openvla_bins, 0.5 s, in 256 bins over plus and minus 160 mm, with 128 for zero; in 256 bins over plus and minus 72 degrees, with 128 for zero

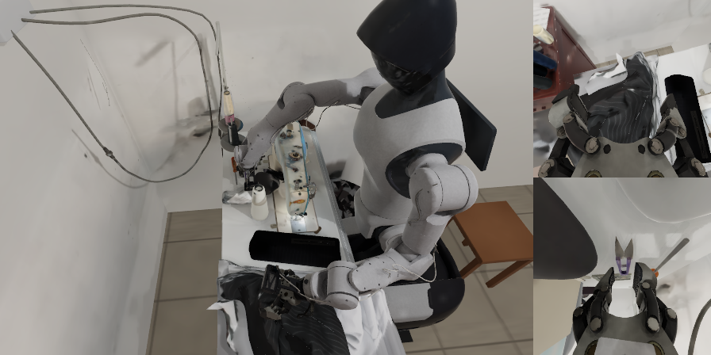R -99 -26 1470, -7 30 95, -99 8 -10, 33. L -2 339 875, -79 28 54, 18 -73 65, 121. Camera 1108, -1 -66 -75

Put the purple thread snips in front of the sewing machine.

129 131 132 128 128 128 71 128 128 128 128 128 128 255
